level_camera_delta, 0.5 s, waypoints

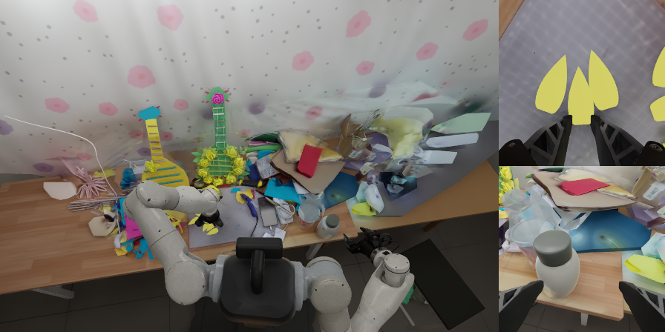R 432 1176 396, -29 58 76, 94 0 35, 82. L -188 1319 505, 0 100 1, -73 -1 69, 19. Camera 1331, -1 85 53, 100 1 0

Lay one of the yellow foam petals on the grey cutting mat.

L499478497499499499496
